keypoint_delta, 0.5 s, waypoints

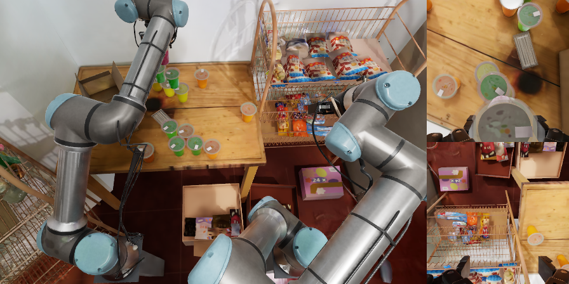R 347 657 470, -2 88 47, -100 -1 -3, 88. L -223 767 872, 0 100 0, -90 0 -44, 75. Camera 1066, 0 88 48, 100 0 0

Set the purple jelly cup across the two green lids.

L492499503537501516465501481
